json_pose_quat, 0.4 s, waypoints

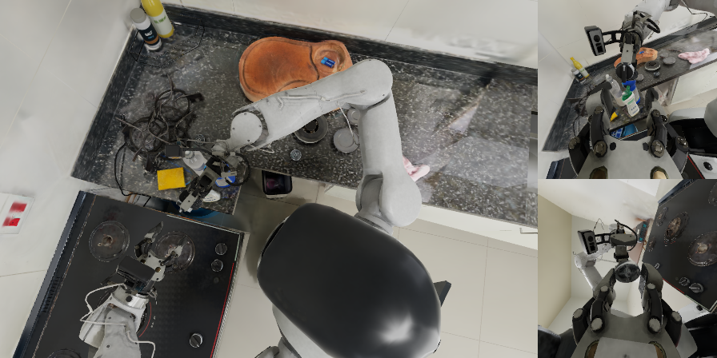R 411 51 334, 7 99 -8, 29 -10 -95, 42. L 398 120 334, 10 -99 -7, -97 -8 -24, 54. Camera 197 -8 1010, 11 -17 -98, -83 -56 0
{"right": {"position": [0.411, 0.051, 0.334], "rotation": [0.666, -0.730, -0.085, -0.127], "gripper": 0.042}, "left": {"position": [0.398, 0.120, 0.334], "rotation": [0.393, 0.480, -0.552, 0.558], "gripper": 0.054}}

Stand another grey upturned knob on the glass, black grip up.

{"right": {"position": [0.404, 0.059, 0.329], "rotation": [0.668, -0.732, -0.070, -0.111], "gripper": 0.027}, "left": {"gripper": 0.055}}
